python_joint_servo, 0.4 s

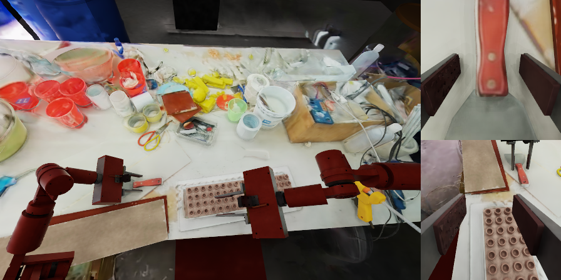R joints 5 81 -4 -96 100 35 -7, 296 67 223, 0 78 -62, 100 0 0, 45. L joints -113 -54 107 -103 -69 95 54, 420 384 18, 6 -49 -87, -99 -12 -1, 57. Camera 257 136 739, 45 -9 -89, -6 -100 7
right.servo_j([0.093, 1.413, -0.061, -1.670, 1.748, 0.617, -0.116])
right.gripper.move(0.045)
left.servo_j([-1.979, -0.936, 1.870, -1.797, -1.204, 1.666, 0.934])
left.gripper.move(0.057)

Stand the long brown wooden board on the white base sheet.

right.servo_j([0.093, 1.412, -0.060, -1.665, 1.749, 0.618, -0.118])
left.servo_j([-1.997, -0.831, 1.773, -1.854, -1.313, 1.746, 0.924])
left.gripper.move(0.058)
